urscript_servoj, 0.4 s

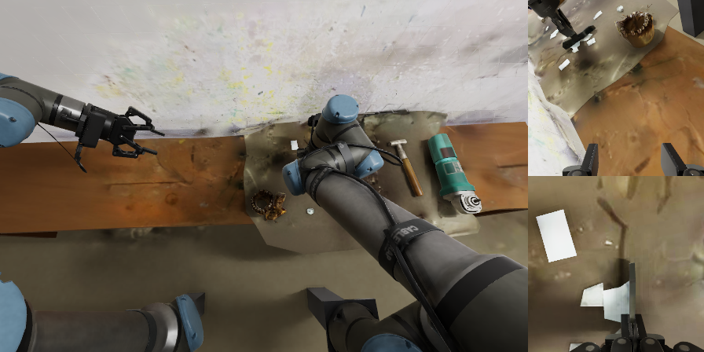R joints -68 -110 -115 -46 91 29, 531 -230 22, 0 0 -100, -14 -99 0, 5. L joints -62 -106 -99 -94 52 168, 546 259 181, -6 -73 -68, -78 46 -43, 55. Camera 240 -38 736, 33 -2 -95, -4 -100 1
servoj([-1.1946, -1.9207, -2.0013, -0.8075, 1.5927, 0.5085]) # right
rq_move(241) # right
servoj([-1.0738, -1.8516, -1.7203, -1.6384, 0.9055, 2.9387]) # left
rq_move(94) # left

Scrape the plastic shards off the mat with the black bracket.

servoj([-1.1731, -1.9278, -1.9877, -0.8121, 1.5931, 0.5286]) # right
rq_move(255) # right
rq_move(91) # left
